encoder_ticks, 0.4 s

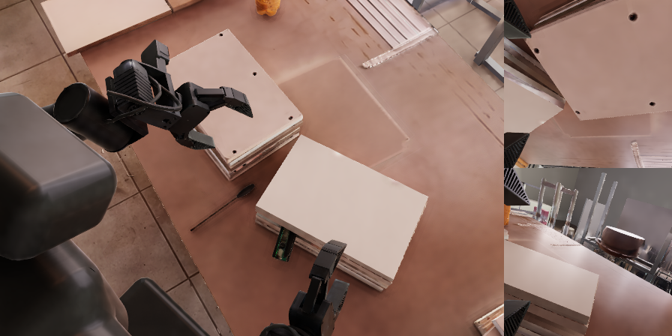R joints 54 -45 0 -141 -96 -20 -8, 360 -249 172, 94 21 -29, -19 -39 -90, 103. L joints -6 32 -29 -135 119 -15 73, 423 67 156, 52 -42 -74, 66 -35 66, 103. Camera 93 -277 978, 32 29 -90, 68 -74 0
2658,1541,2052,438,958,1816,1959,103,1979,2412,1724,512,3401,1874,2881,103

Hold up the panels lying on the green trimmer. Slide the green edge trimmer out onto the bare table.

2658,1541,2052,438,958,1816,1959,103,1762,2359,1460,584,3416,1924,2911,103
